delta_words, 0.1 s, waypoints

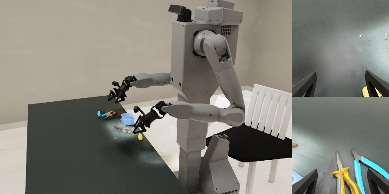R -239 766 2021, -57 48 -67, -76 1 65, 71. L -61 776 1580, -74 66 7, 8 -1 100, 68. Camera 881, 0 34 94, 100 0 0

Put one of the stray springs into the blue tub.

R left 20 down 10 away 10 tipaway 3 ccw 8 tipright 1 close 6 L left 20 down 10 tipnear 2 cw 7 tipright 6 close 8
